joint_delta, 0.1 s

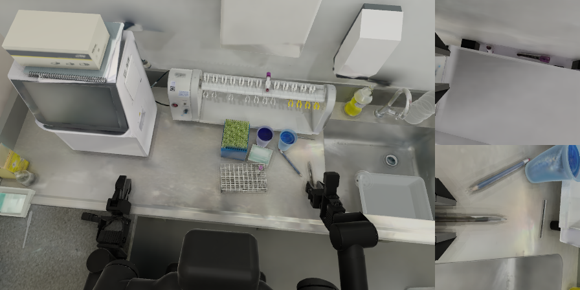R joints 15 -33 -13 -124 -42 64 -5, 434 -351 19, 70 8 -71, 12 -99 0, 32. L joints 42 23 12 -115 125 4 -15, 369 373 63, 100 0 0, 0 18 98, 32. Camera 62 6 1159, 41 3 -91, 9 -100 1

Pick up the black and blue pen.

R502500501500502495501495 L500500500500500500500499
